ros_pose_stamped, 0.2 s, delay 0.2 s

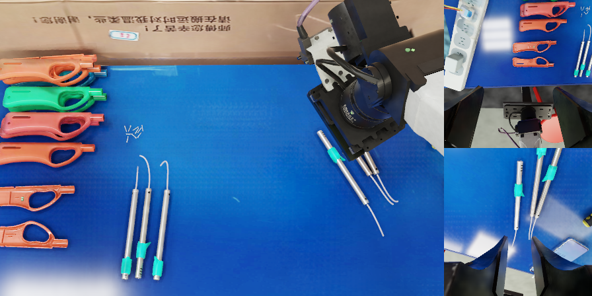R 342 -176 111, 22 8 -97, 56 -82 6, 29. L 273 356 317, 46 1 -89, 1 -100 0, 87. Camera 52 -9 817, 36 2 -93, 5 -100 0
right_pose: {position: {x: 0.3421, y: -0.1759, z: 0.1108}, orientation: {x: -0.948, y: -0.296, z: -0.116, w: 0.007}}
right_gripper: {position: 0.0286}
left_pose: {position: {x: 0.2730, y: 0.3556, z: 0.3171}, orientation: {x: -0.971, y: -0.003, z: -0.238, w: 0.002}}
left_gripper: {position: 0.0870}

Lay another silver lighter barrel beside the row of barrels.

right_pose: {position: {x: 0.3555, y: -0.1728, z: 0.1041}, orientation: {x: -0.954, y: -0.270, z: -0.134, w: 0.013}}
right_gripper: {position: 0.0292}
left_pose: {position: {x: 0.2729, y: 0.3554, z: 0.3172}, orientation: {x: -0.971, y: -0.003, z: -0.238, w: 0.002}}
